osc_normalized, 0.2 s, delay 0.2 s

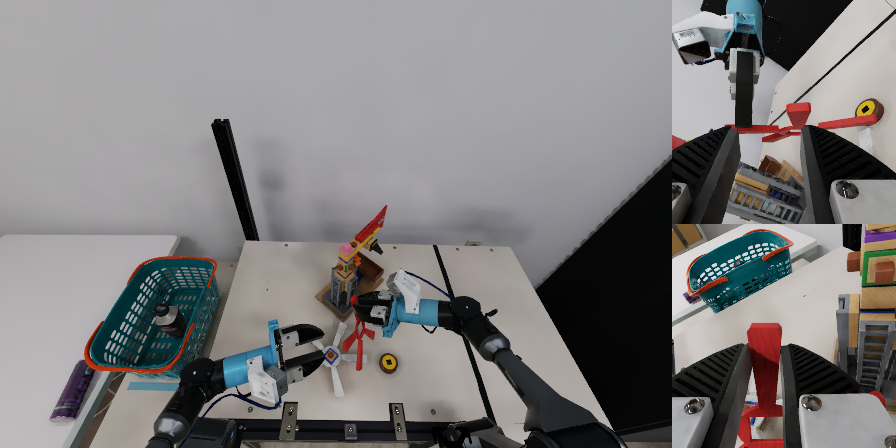R 256 -41 213, 29 87 -39, 86 -42 -28, 21. L 152 57 219, 34 -93 -13, -58 -10 -81, 40. Camera -87 36 853, 70 -2 -71, 1 -100 3

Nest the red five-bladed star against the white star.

[-0.002, 0.005, 0.008, 0.011, -0.006, 0.001, 1.00, -0.015, -0.006, 0.001, -0.001, 0.004, -0.013, 0.18]
